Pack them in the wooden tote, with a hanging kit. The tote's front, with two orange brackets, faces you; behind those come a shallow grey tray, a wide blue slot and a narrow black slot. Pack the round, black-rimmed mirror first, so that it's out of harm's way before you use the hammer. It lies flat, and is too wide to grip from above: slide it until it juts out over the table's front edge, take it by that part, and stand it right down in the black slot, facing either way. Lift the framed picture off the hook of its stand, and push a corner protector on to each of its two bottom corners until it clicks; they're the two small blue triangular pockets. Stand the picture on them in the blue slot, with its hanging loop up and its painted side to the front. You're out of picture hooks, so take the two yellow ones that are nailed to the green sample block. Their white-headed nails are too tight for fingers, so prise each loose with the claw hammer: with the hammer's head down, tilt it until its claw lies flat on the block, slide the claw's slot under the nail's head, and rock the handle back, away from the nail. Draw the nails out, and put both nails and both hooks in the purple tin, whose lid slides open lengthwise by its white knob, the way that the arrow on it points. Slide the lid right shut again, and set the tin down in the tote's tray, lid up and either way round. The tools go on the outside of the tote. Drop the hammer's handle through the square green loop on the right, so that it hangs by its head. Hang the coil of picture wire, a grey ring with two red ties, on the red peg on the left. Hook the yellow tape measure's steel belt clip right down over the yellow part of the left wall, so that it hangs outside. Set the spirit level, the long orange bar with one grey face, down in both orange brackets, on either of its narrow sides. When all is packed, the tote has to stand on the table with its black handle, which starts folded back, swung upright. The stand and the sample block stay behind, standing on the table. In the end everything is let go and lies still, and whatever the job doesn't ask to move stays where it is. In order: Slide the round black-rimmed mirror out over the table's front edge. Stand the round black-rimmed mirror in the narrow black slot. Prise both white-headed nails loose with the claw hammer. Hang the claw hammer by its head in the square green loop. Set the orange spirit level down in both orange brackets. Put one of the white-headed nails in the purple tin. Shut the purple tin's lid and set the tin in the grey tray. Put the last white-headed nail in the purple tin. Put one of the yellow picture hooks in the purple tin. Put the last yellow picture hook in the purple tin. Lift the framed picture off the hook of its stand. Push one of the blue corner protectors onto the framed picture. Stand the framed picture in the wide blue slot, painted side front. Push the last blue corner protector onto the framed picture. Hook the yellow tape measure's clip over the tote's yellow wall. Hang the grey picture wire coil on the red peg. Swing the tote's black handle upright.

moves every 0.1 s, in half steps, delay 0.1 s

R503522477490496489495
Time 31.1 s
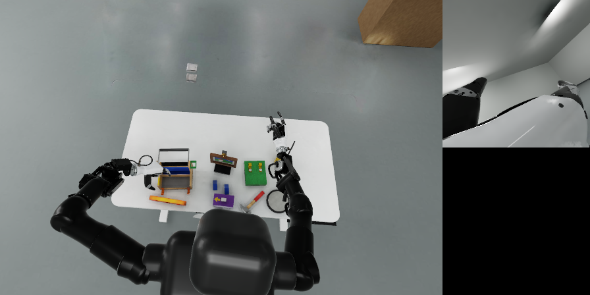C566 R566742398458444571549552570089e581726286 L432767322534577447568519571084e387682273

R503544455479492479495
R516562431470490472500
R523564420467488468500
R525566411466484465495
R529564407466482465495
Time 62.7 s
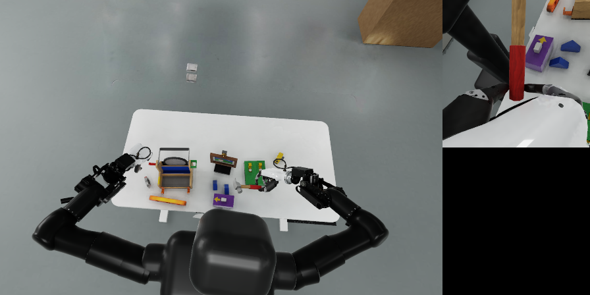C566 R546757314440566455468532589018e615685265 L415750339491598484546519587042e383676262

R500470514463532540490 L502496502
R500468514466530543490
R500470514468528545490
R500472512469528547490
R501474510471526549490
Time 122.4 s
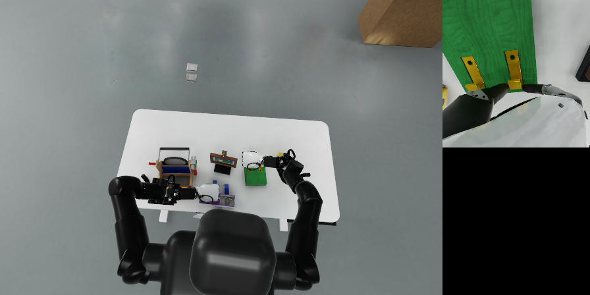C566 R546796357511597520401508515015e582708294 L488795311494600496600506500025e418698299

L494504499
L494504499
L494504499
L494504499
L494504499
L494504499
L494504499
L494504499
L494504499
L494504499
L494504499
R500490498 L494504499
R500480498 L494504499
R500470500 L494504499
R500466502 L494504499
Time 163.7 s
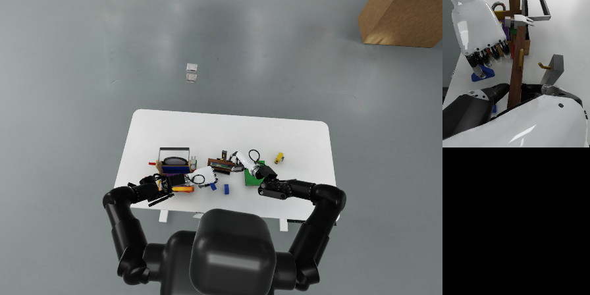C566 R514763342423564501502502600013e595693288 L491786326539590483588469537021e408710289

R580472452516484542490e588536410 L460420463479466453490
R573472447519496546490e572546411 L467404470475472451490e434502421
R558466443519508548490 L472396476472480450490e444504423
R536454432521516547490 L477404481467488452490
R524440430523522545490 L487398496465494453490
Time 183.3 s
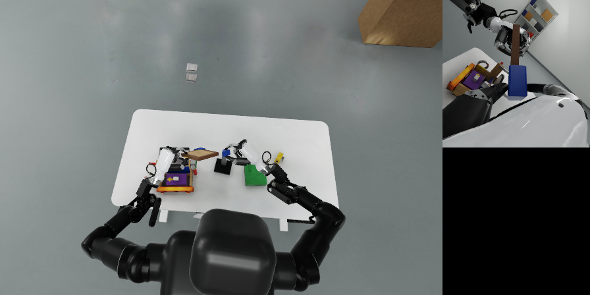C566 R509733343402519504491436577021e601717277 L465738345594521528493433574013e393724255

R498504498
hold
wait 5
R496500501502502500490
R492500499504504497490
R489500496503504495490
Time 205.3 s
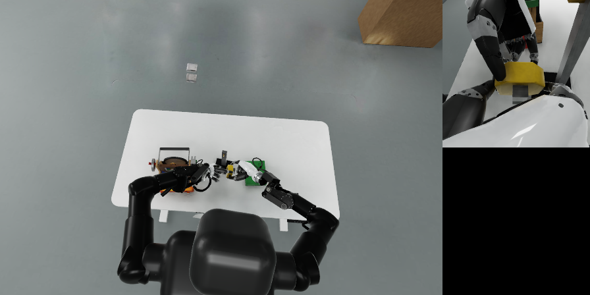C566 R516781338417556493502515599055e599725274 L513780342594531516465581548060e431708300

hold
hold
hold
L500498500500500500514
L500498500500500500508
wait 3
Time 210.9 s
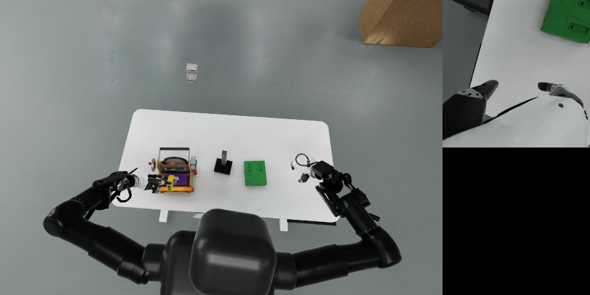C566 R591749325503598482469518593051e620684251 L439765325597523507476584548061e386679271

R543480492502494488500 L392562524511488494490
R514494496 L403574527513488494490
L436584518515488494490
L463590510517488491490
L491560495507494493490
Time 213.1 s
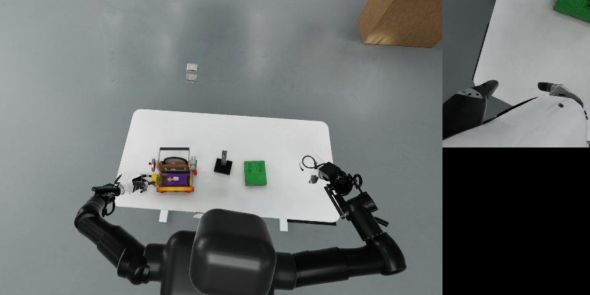C566 R599746323511598484467519592051e620681246 L417790333597509524478575562061e391704275

L502522498
L502522498
L504514499
L504506499
hold
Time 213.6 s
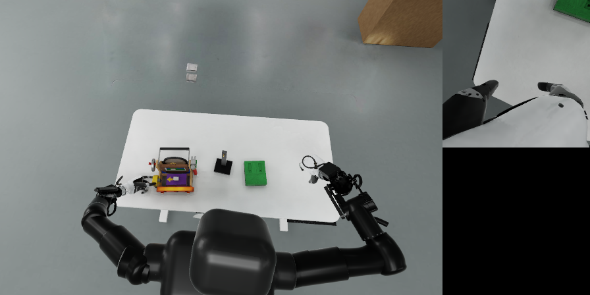C566 R599746323511598484467519592051e620681246 L417794332597509524478575562061e393708275

hold
L502500500500500500519
L502500500500500500519
L502500500500500500515
hold
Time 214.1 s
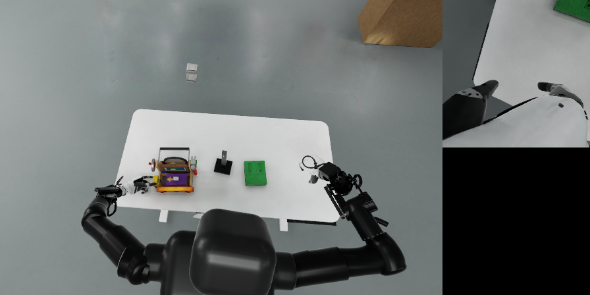C566 R599746323511598484467519592051e620681246 L417795332597509523478575562069e393709275

hold
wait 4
L476502500
L451504497
L445488500505510518500
L454468505509522533500
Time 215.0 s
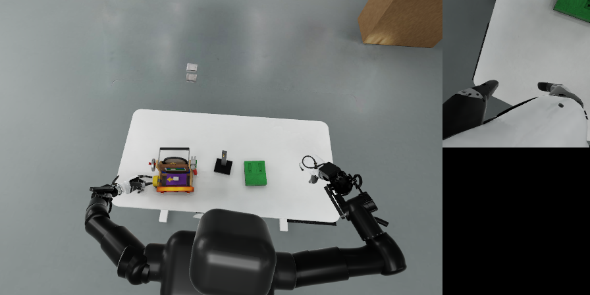C566 R599746323511598484467519592051e620681246 L411794332597511522477574563070e393708275

L468416533514526540491
L483386551516526542491
L508372570518528538488
L523380575515528536491
L549400584515530534488
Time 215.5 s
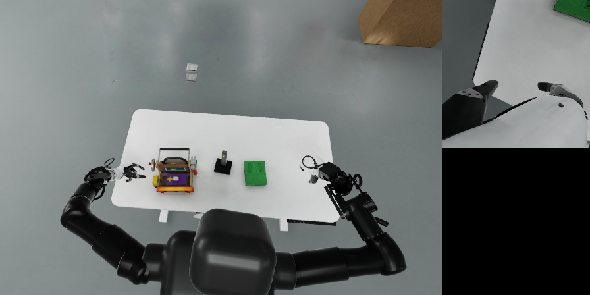C566 R599746323511598484467519592051e620681246 L408775340590545500470559575060e389687277

L564418590515530534491
L584450591513534532488
L597472593511536531491
L603504584508538529495
L608526577508540529500
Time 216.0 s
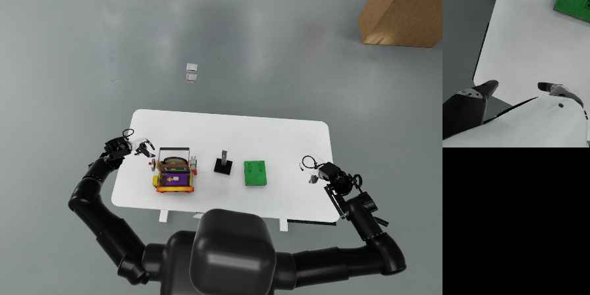C566 R599746323511598484467519592051e620681246 L423762361569570484478542588040e400679288

L595546553508544525500
L582554532507546523500
L546540509502526514500
L522516499498508502500
L500504498
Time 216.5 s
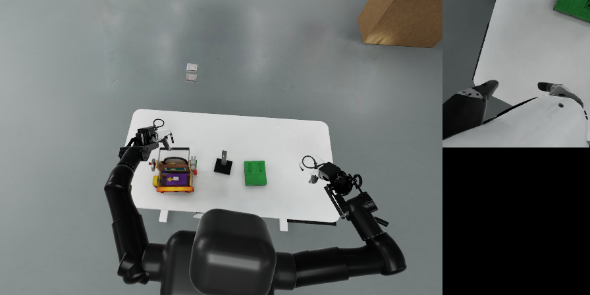C566 R599746323511598484467519592051e620681246 L441770372549582471499533594039e418687300

L498504498
L500506498
L499506496
L499504496
hold
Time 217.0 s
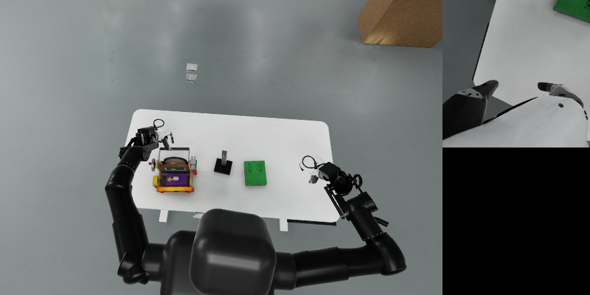C566 R599746323511598484467519592051e620681246 L441770372549582471499534594039e418687300

hold
hold
L502512498
L507522493502498500500
L513524490
L515520490
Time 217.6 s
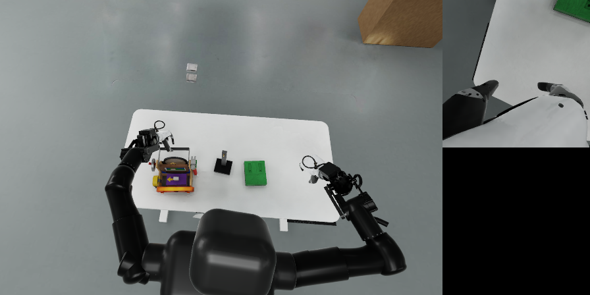C566 R599746323511598484467519592051e620681246 L441773371549583472498533594039e418688300

L510512497
L512510496
L508504499500500500472
L508502499500502500472
L506500501500502498493
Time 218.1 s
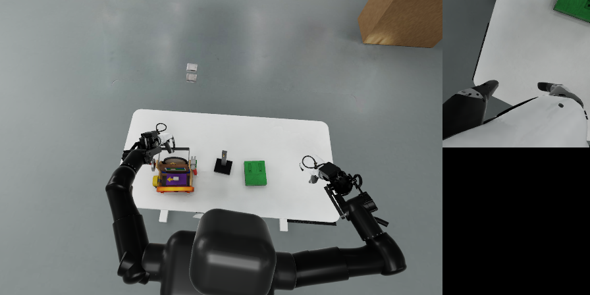C566 R599746323511598484467519592051e620681246 L442776370548583472498533594016e418689300

L506500501
L506498499
L506498499
L506498499
L506498499
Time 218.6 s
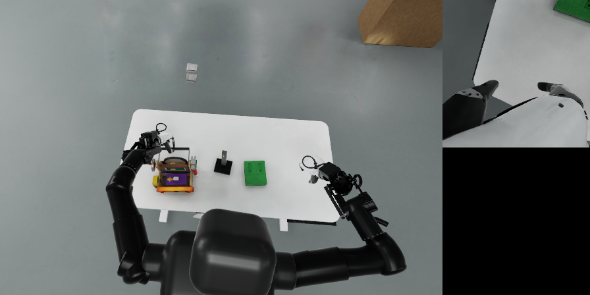C566 R599746323511598484467519592051e620681246 L442776370548583472498533594013e418689300

L506498499
L506498499
L504500499
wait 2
L503472495520500499500
L502444490538500500500
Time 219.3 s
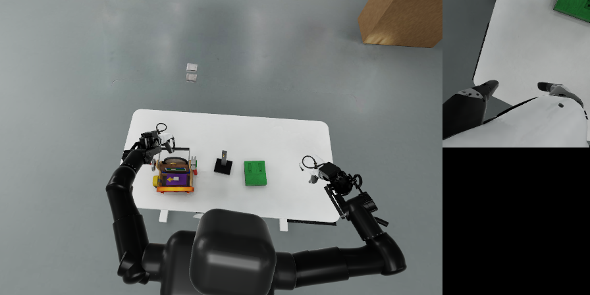C566 R599746323511598484467519592051e620681246 L443775370548584474499531595013e417688299

L495430477542498500500
L486428474544496499500
L485436464544496499500
L484452448542498500500
L486468444536496501500
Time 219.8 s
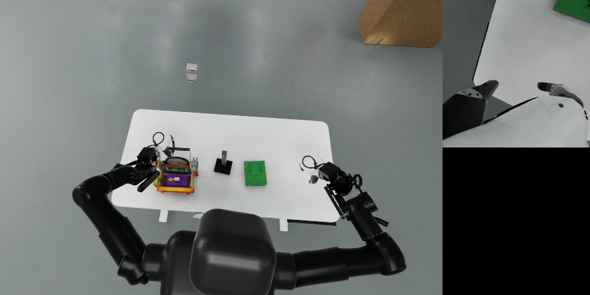C566 R599746323511598484467519592051e620681246 L445760363549587508500491600011e402677289

L486482444532496499500
L487494451526498500500e470526474
L488500461520496499500e458550462
L500500500500500500500
L500500500500500500500
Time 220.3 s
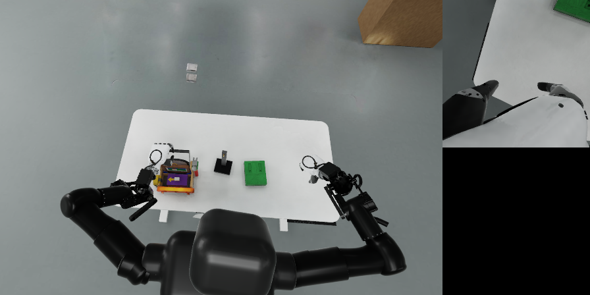C566 R599746323511598484467519592050e620681246 L447754353550582528501466594009e394680282

L501480508512500500500
L495500497
L492506499
L492504499
L492504499
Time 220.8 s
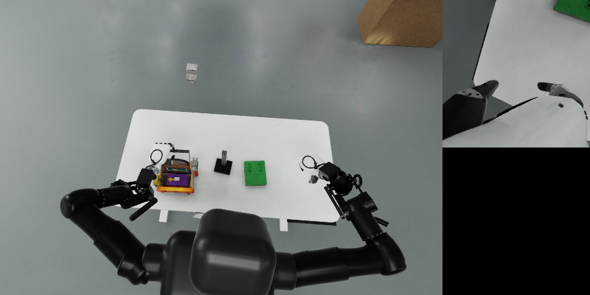C566 R599746323511598484467519592050e620681246 L448752353551580530502464593009e393680282

L490504499
L492502499
L494502501
hold
hold
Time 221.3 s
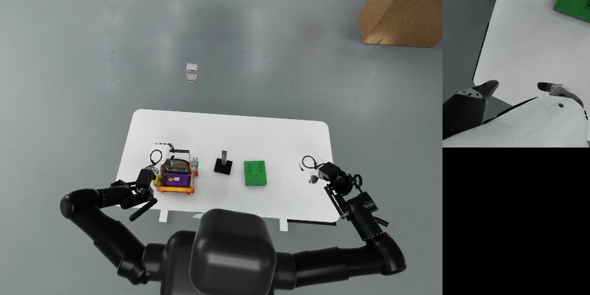C566 R599746323511598484467519592050e620681246 L447753353550581531501464593009e393680282

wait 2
L496504513482504499507
L492508525464506499507
L485494539462508502518
L485492537460508502517
L488490530462508504516
L493490523464510505510
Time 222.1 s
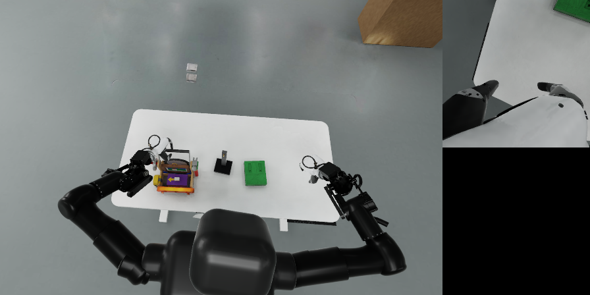C566 R599746323511598484467519592050e620681246 L443756358550586498506499600026e395676283

L508502515477506505506
L520512511488504504500
L522518501494504501500
L516516498
L512512496
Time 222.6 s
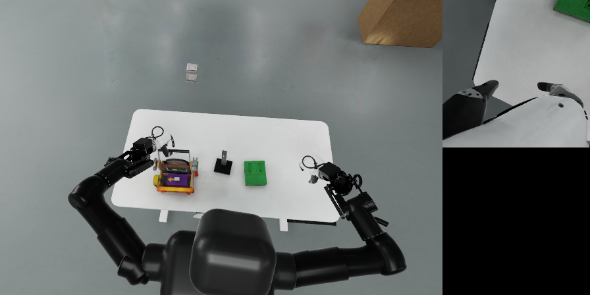C566 R599746323511598484467519592050e620681246 L445758360547587483510514598031e400676288

L510510497
L508506499498500500474
L506502499498500500474
L504500499500502498490
hold
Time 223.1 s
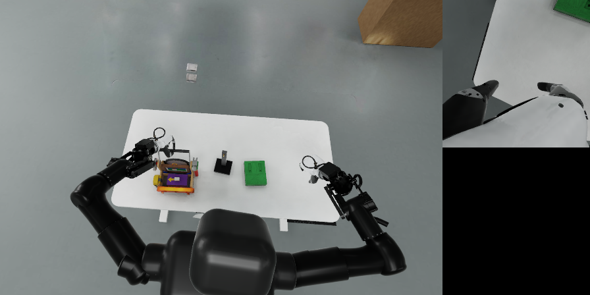C566 R599746323511598484467519592050e620681246 L446760360547586482510515598012e401676289

hold
hold
hold
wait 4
L501494494510500501500
L500490488520500499500
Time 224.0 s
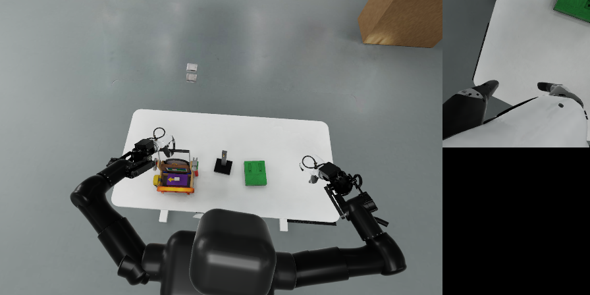C566 R599746323511598484467519592050e620681246 L446760360547587483510514599012e400677289

L497490482526498498500
L495490479530498498500
L496490476532498497500
L496492476532498497500
L495494477532498497500
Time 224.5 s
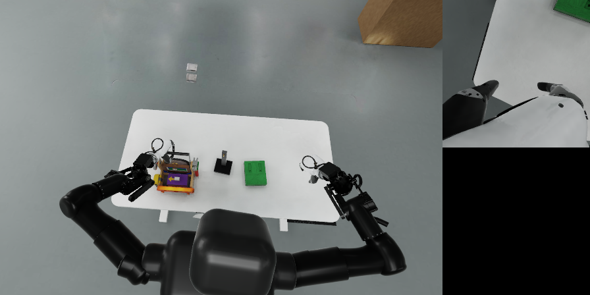C566 R599746323511598484467519592050e620681246 L446758355548587506511487599012e395677283

L496494476532500497500
L497496478528500498500
L495498482526498496500e483536482
L496500484522498497500e483542480
L493502483520496497500
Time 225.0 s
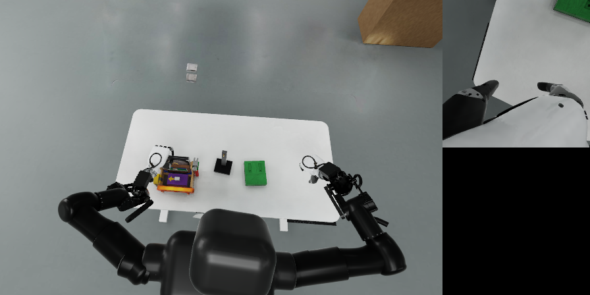C566 R599746323511598484467519592050e620681246 L446757350549582528511462592012e391683279

L494502487516496498500
L492504487514498498500
L493506491506498499500
L493506493
L495506497
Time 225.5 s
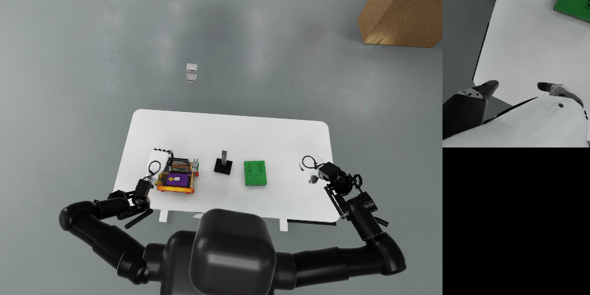C566 R599746323511598484467519592050e620681246 L446756348551577538510451586012e388692274

L495506497
L495506497
L495506497
L496504499
L496504499
L496504499
L496504499
L496504499
L496504499
L496504499
L496504501500500500507
L496504503500500500507
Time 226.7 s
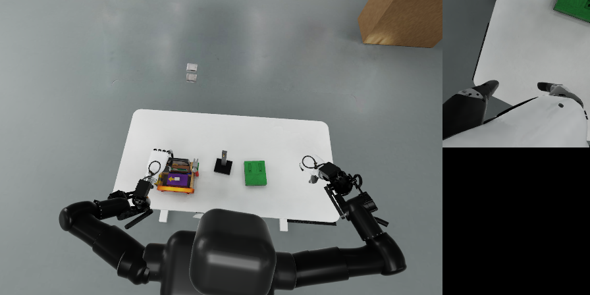C566 R599746323511598484467519592050e620681246 L446756348551577539510451586012e388692274

L497504505498500500516
L499502506500500500514e494518485
L501498508502500502521e493522481
L495512497498500502517
L485482494498500500509
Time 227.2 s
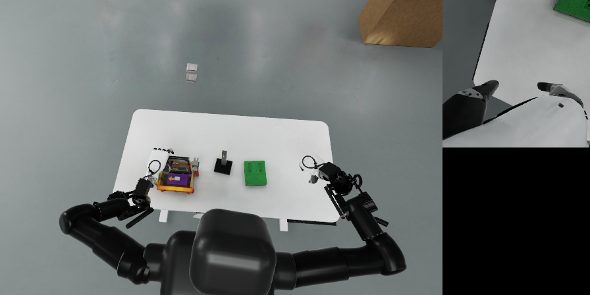C566 R599746323511598484467519592050e620681246 L445757349550578538509451587033e386693271

L475452492
L453444483494504511500e471446442
L437452473483508525500e472430431
L412488465477510534507
L402496478477512536507
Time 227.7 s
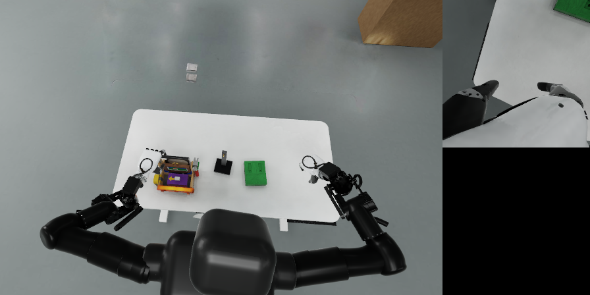C566 R599746323511598484467519592050e620681246 L436750343543586526519463591038e382684261

L392494496479514535506
L390486508481514535500
L398478509483514535500
L412476505484514531500
L451478507494506517500
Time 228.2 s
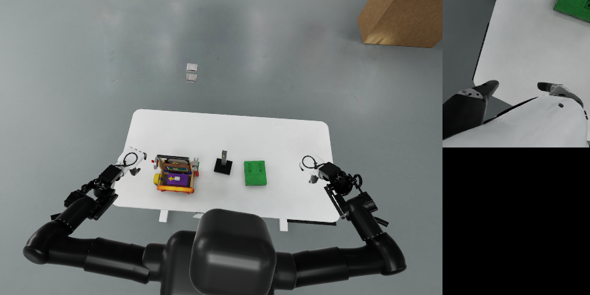C566 R599746323511598484467519592050e620681246 L410751339515599500539494592043e381674253

L485484510
L501492506
L503494506
L503494506
L503494504
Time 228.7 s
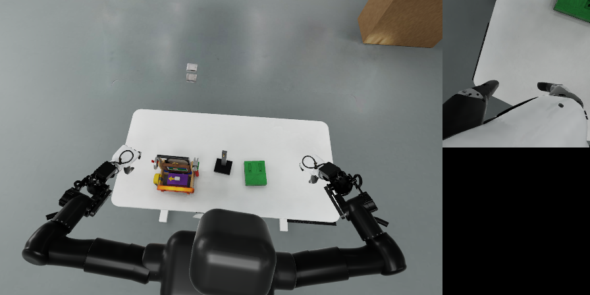C566 R599746323511598484467519592050e620681246 L406749339510599499540497592043e381673253

L500496502
hold
hold
hold
hold
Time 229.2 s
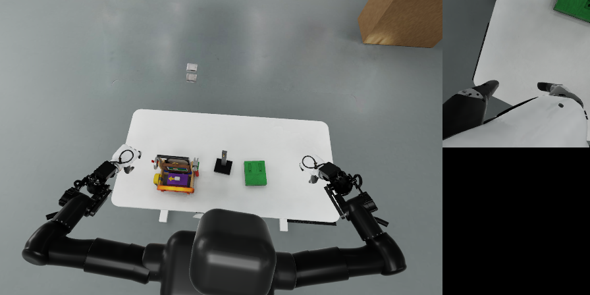C566 R599746323511598484467519592050e620681246 L406749340510599499540497592043e381673253

hold
hold
hold
hold
hold
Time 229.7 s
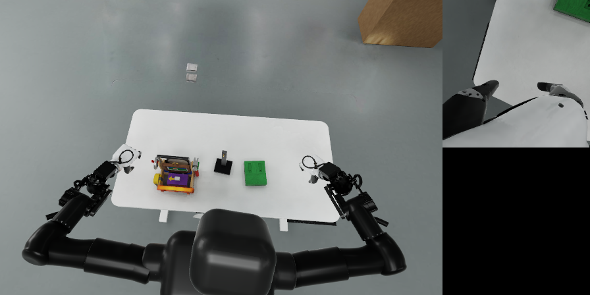C566 R599746323511598484467519592050e620681246 L406749340510599499540496592043e381673253

hold
hold
hold
hold
hold
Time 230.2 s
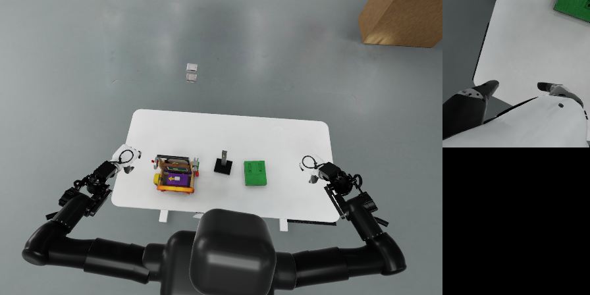C566 R599746323511598484467519592050e620681246 L406749340510599499540496592043e381673253

done
